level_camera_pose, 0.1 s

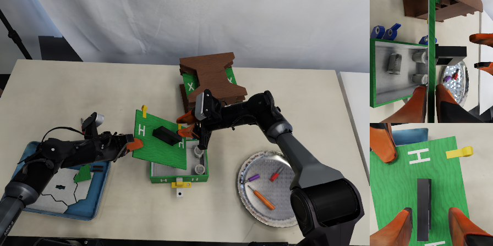R 7 641 324, -86 51 4, 12 12 99, 37. L -119 648 271, 70 60 38, 65 -76 1, 6. Camera 878, 2 89 46, 100 -2 0
R502660331414551504512512599037 L470662318570560538565424501006

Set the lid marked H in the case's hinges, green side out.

R500662331414551504512512599038 L470662318570559539564423501000
